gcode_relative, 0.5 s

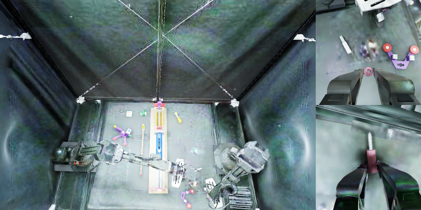R -195 -345 15, 6 -29 -95, -97 -26 2, 12. L -115 -162 88, -15 -54 -83, -97 23 2, 16. Camera -208 17 1216, 45 -1 -89, 2 -100 2

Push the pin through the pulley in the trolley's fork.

T1 G91 G1 X0.1 Y-0.7 Z23.7 A0.0 B0.0 C-0.1 S0.0
T2 G91 G1 X0.4 Y0.1 Z22.4 A0.2 B0.1 C0.0 S0.0
